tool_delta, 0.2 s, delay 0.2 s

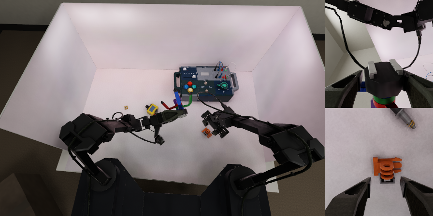R 253 853 262, 0 100 1, 61 1 -79, 41. L 76 649 273, 96 -20 21, 13 94 30, 54. Camera 922, -1 91 42, 100 1 0

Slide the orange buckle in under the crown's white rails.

R500502500499500500501 L477521510502470427486
